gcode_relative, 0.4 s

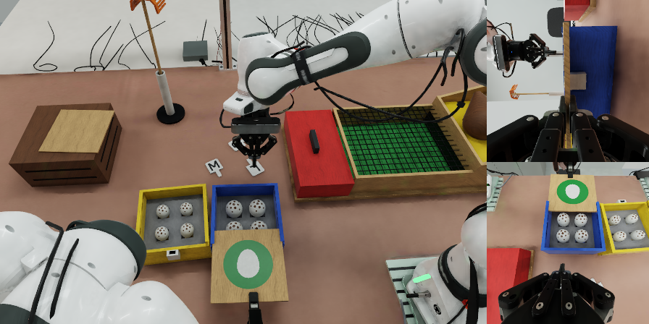R 350 -58 136, -39 2 -92, 4 100 1, 0. L -14 -25 93, 100 -4 -3, -3 2 -100, 6. Camera -195 7 869, 60 -4 -80, -7 -100 0

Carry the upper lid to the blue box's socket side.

T1 G91 G1 X0.3 Y0.0 Z-0.5 A0.0 B0.0 C0.0 S0.2
T2 G91 G1 X-2.0 Y-0.4 Z0.0 A0.0 B-0.4 C0.3 S0.0
